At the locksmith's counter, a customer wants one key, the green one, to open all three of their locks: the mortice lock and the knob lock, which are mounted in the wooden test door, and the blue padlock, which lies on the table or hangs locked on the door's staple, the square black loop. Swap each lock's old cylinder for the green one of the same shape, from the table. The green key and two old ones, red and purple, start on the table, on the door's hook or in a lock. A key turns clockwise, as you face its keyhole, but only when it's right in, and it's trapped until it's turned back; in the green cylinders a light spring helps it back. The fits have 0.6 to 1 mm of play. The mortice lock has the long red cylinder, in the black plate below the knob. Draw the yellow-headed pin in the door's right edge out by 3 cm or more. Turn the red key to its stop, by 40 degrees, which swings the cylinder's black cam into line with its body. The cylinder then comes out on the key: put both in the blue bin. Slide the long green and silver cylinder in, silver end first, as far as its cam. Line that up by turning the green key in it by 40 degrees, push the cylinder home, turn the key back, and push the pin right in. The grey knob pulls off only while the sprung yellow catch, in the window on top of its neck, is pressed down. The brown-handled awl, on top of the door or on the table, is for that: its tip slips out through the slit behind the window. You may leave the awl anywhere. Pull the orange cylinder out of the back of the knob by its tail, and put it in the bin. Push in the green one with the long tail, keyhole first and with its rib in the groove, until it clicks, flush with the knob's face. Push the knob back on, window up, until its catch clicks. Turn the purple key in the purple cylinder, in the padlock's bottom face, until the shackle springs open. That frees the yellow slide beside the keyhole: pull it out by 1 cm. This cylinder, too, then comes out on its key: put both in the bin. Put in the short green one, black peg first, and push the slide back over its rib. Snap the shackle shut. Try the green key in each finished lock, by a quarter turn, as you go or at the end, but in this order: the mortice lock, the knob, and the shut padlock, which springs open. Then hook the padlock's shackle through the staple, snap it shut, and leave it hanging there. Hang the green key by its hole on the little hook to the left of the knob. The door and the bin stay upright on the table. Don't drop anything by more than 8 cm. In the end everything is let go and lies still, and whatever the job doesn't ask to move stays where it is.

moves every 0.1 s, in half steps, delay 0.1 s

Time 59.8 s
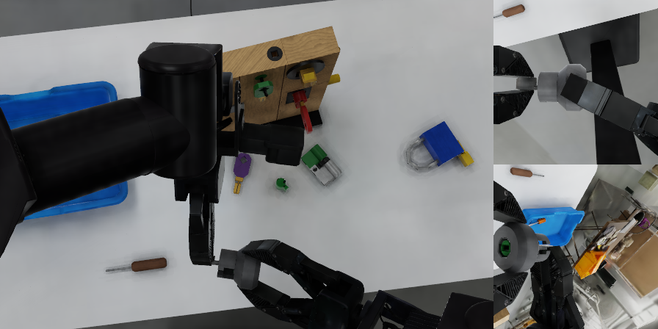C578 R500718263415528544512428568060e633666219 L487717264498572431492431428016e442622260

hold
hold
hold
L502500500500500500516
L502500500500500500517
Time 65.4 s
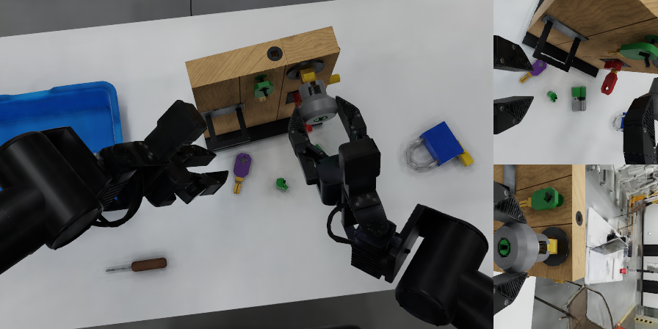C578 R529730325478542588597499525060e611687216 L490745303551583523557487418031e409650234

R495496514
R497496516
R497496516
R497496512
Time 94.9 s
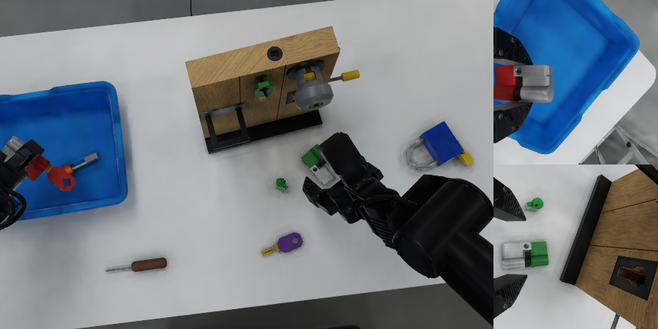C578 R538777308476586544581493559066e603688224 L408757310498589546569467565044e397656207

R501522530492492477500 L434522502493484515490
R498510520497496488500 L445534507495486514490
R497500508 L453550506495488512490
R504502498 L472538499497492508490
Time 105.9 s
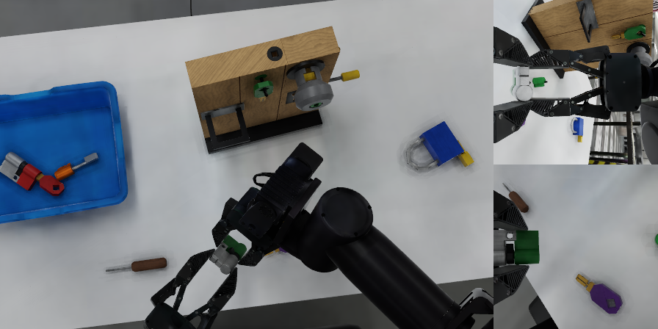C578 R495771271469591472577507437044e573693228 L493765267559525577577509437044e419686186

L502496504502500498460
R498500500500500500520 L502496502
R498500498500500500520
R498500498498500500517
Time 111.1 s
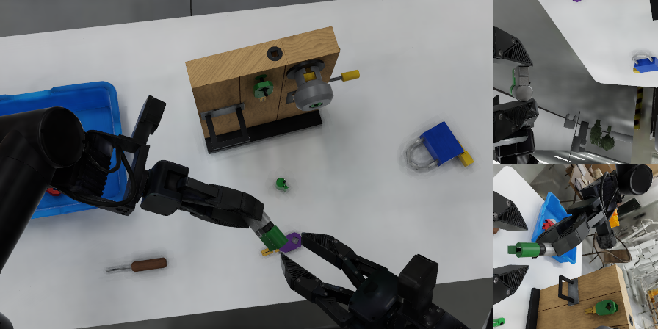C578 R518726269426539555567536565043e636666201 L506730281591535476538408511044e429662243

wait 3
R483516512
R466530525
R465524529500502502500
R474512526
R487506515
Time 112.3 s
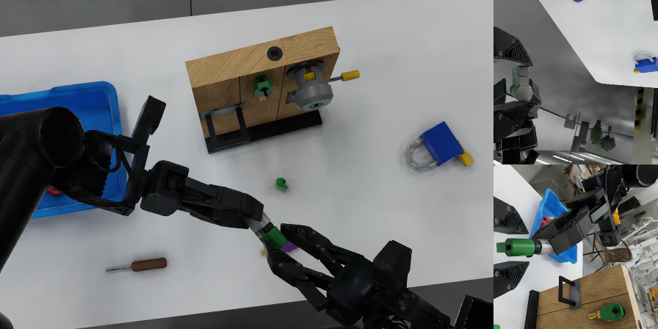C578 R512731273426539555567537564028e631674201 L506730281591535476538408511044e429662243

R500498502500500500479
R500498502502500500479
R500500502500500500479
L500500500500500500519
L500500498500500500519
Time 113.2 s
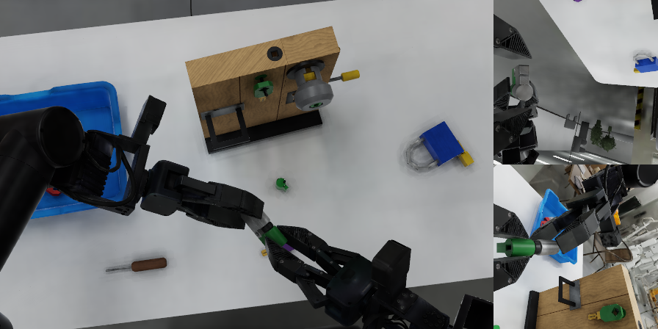C578 R512731273426539555567537564022e630674201 L506730281591535476538408511061e429662243

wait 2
L479494506
L459486510
L448480517e483464512
L448480519e485462515
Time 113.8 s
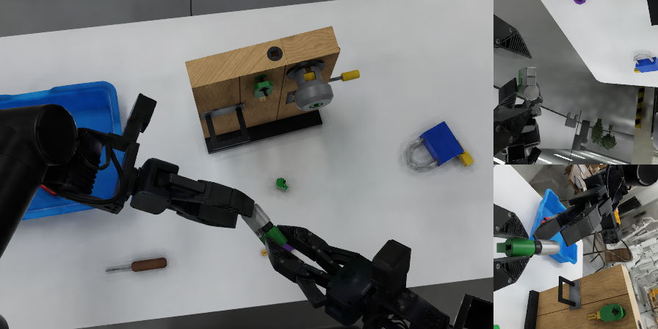C578 R512731273426539555567537564022e630674201 L502728281591533476537408512061e428660243

R510516525501508492490 L463492513
R522530548501516486490 L485496509
R525532556503516486490
R525534556503516484490
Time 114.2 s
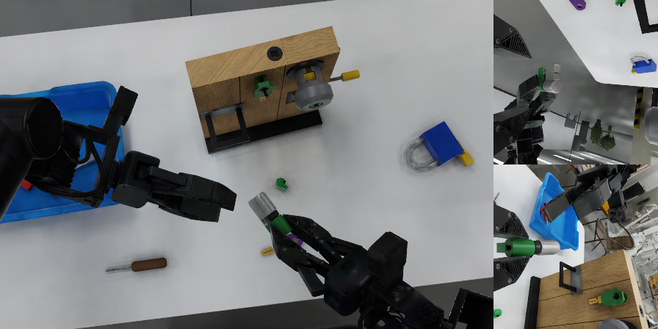C578 R515736279433543560574532559022e628676202 L496727283591535476538408512061e426656245

R525536558501518484490
R523534558501518486490
R525534560501518484490
R525534558503518484490 Le497486506
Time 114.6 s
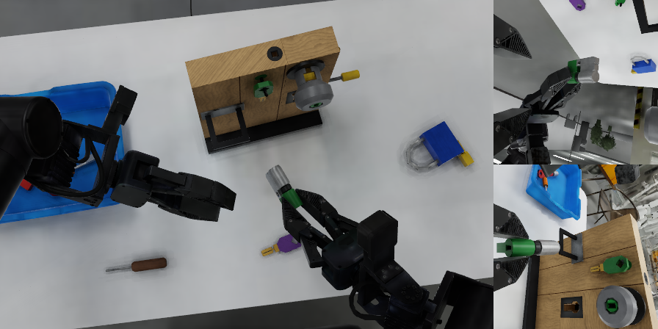C578 R520744291447550568584523549022e623681204 L496727283591535476538408512061e426656245

R525532558503518484490e461528507 Le497484508
R525536558501518484490 L496504498
R525534560501518486490
R525532560501518484490
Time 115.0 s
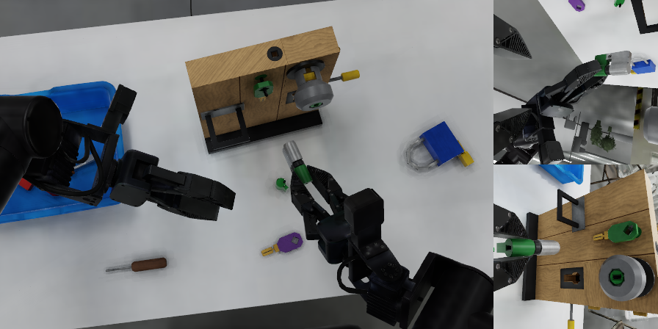C578 R526751303463555575592512537022e616686207 L496726284590535476539408511061e426654246

R521528558501516486490
R511522551503512490490
R512518543503510490490
R509516535501508492490
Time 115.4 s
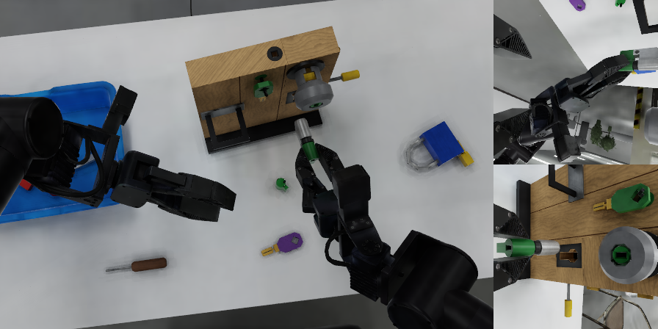C578 R530757313476557579596503527022e608690211 L496727283591535476538408512061e426654246

R504506520
R500500518 Le499488506
R498502520 Le499486506
R498500522 L496502498
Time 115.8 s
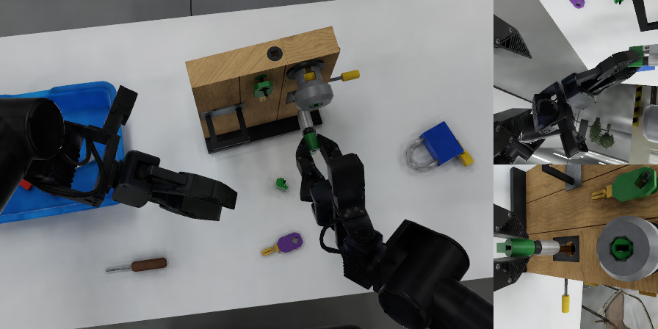C578 R530759318479558579597501525022e605691213 L496727283591534476538408512061e426653246

R498500518
R499500516
R497500516
R497500516
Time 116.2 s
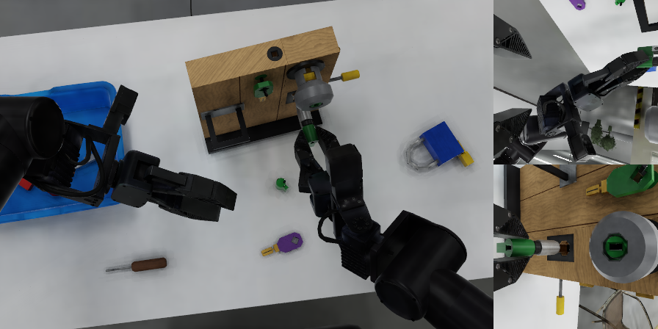C578 R530759321479557579597500525022e603691215 L496727283591535476538408512061e426653247

R499500512500502498490
R499500506
hold
hold
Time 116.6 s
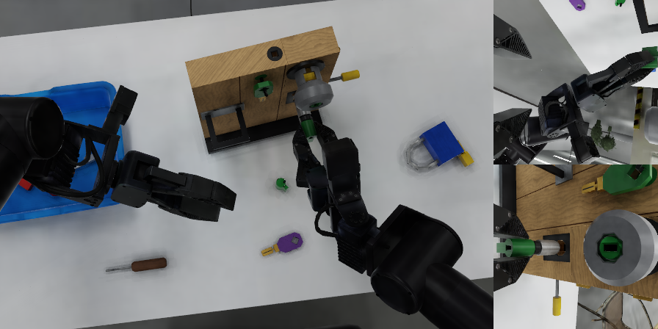C578 R529759323480558579597500524022e601691217 L496727283591535476538408512061e426652247

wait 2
R502502504
R501504506502498500490
R500502504
hold
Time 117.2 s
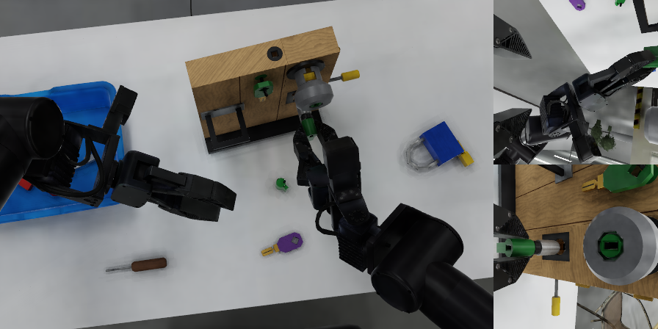C578 R530760324480557580597500524022e601691217 L496727283591535476538408512061e426652247

hold
hold
R498498502
R496498502
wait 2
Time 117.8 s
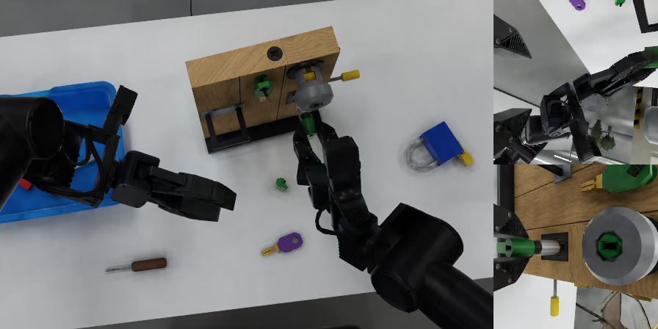C578 R529759324480557580597500525022e601691217 L496727283591535476538408512061e426652247

hold
hold
R498500504
R497500510
R497500510
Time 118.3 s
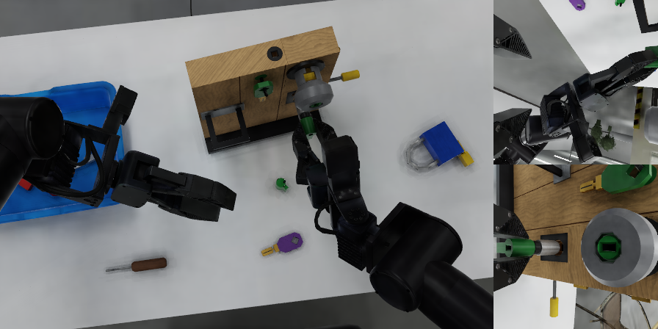C578 R529759325480557580597500525022e601691218 L496727283591535476538408512061e426652247

R499500508
R499500506
R499500506
R497500508
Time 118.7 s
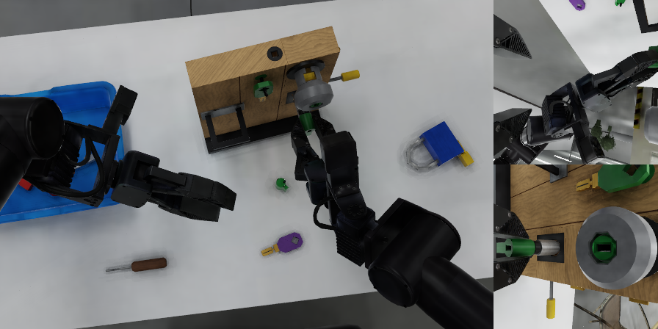C578 R529759326480557580597500525022e600691219 L496727283591535476538408512061e426652247

R497500510
R497500508
hold
hold
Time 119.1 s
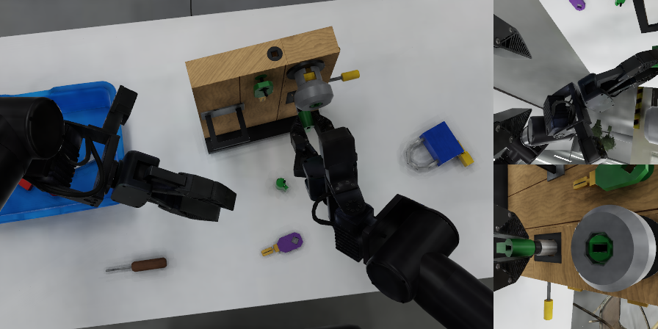C578 R528759328480557580597499525022e599691220 L496727283591535476538408512061e426652247

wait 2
R497500510
R496500518
R496500520
R497500512
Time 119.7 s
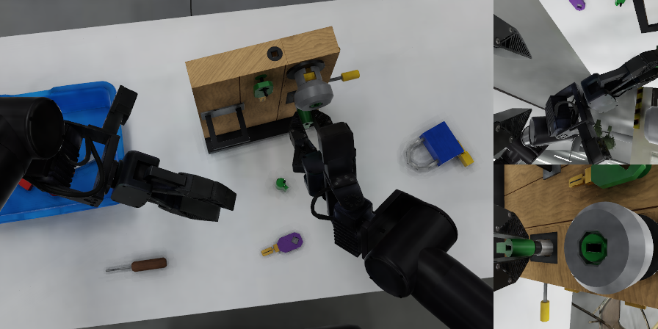C578 R528759330480557580597500525022e598691221 L496727283591535476538408512061e426652247

R497500510
R497500512
R497500514
R497500514
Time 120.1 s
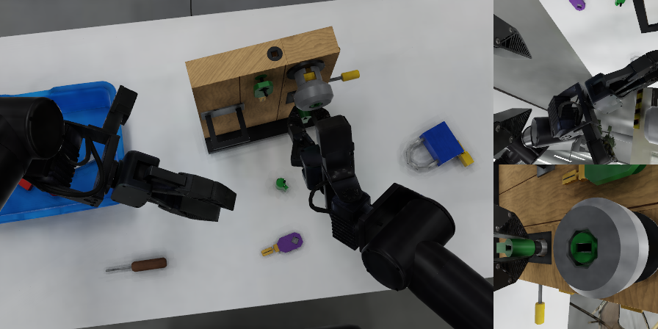C578 R527759332480557580597500525022e596691223 L496727283591535476538408512061e426652247

R499500510
R500500504
hold
hold
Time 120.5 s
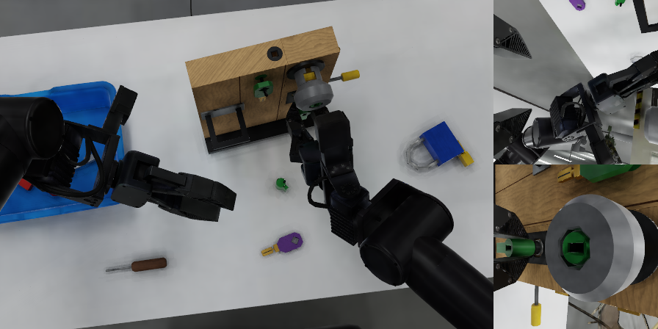C578 R527759334480557580597500525022e595691224 L496727283591535476538408512061e426652247

hold
R500500502500500500519
R500500502500500500519
R500500500500500500517
R502502498500500500508
hold
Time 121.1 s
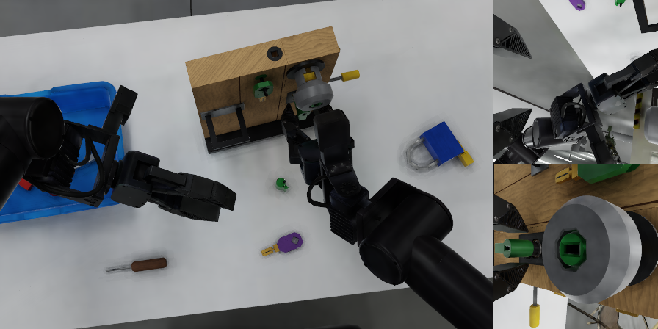C578 R526759334480557580597500525039e595691224 L496727283591535476538408512061e426652247

hold
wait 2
R506484476500498496500
R510466453501496494500
R500468452499488486500
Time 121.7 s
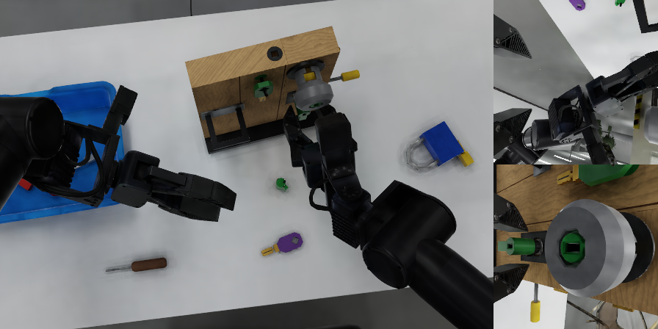C578 R528757331480557580597498525040e598691223 L496727283591535476538408512061e426652247

R493478461500482476500
R488478477503478472500
R485478485505476472500
R487478487505476472500
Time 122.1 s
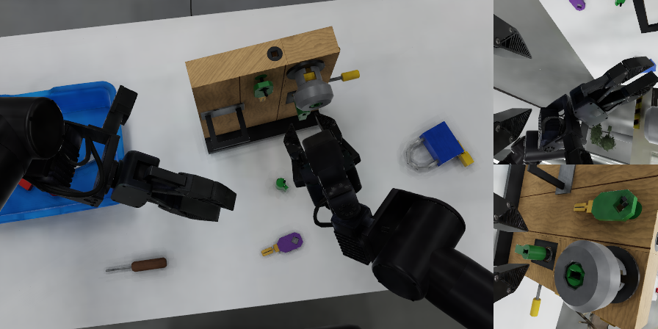C578 R527753324480560578591482537040e604688224 L496727283591535476538408512061e426652247

R487480485503476470500
R487480487505476470500
R485478489505476470500
R485482487503476470500
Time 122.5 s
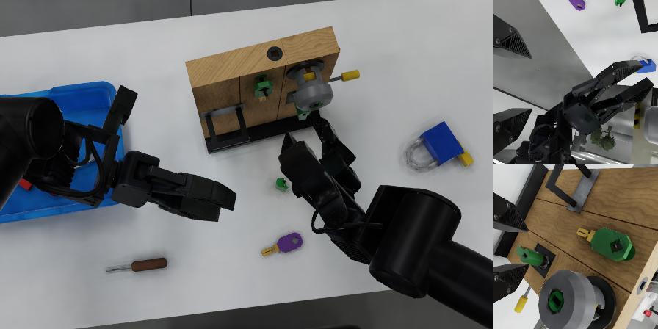C578 R526750320481563576577462551040e606684230 L496727283591535476538408512061e426652247

R483480488505476472500
R485480487505474472500
R485482485503474470500
R487480489505474470500e489484533
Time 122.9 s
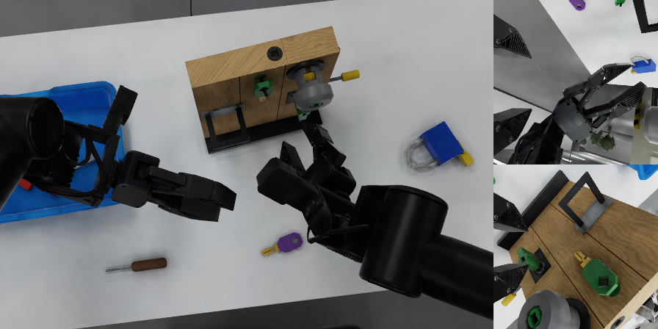C578 R523747317482566573557447562040e606681236 L496727283591535476538408512061e426652247

R483478488505474472500
R482482482503474472500
R481480486505474472500
R483478488505474472500
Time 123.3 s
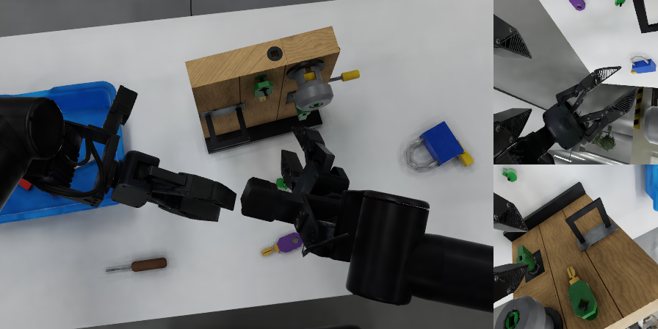C578 R522744314483568571533436569040e603677244 L496727283591535476538408512061e426652247

R485480487505474470500
R485478489505472472500
R483480486505472472500
R487478491505474472500
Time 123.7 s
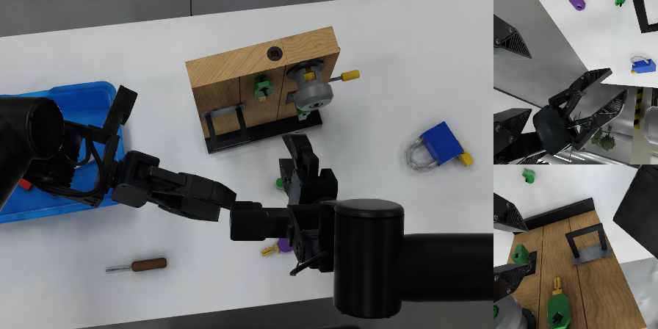C578 R519742310484570569506431572040e599670253 L496727283591535476538408512061e426652247

R485480491504474474500
R488478497504472474500
R490480501505472472500e463424557
R491478509505472472500e457414556
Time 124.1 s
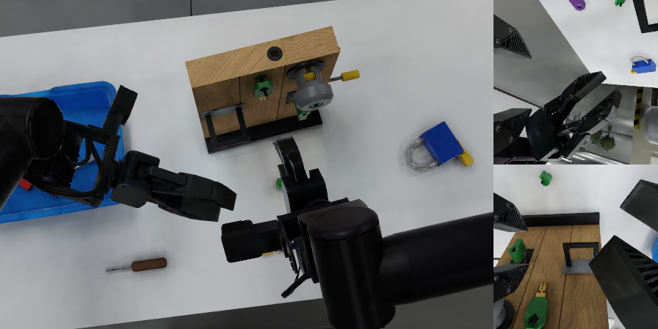C578 R517739308484573567479432570040e594660262 L496727283591535476538408512061e426652247

R490474517507470472500
R494476518507470472500
R492476517505470472500
R494476522505470472500
